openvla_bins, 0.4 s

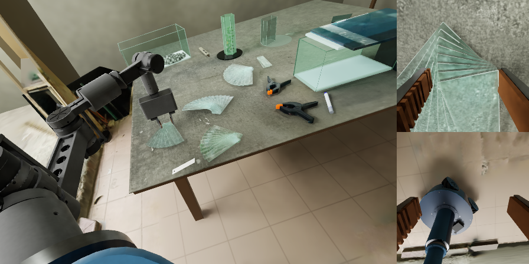R 503 316 -73, 20 71 67, 12 66 -74, 68. L -143 -38 849, 20 71 68, 94 -34 9, 48. Base. Head 42 48. Camera 545, -20 -71 -68

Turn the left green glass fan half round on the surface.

128 128 128 128 128 128 255 112 132 128 116 86 88 10 128 128 128 128 128
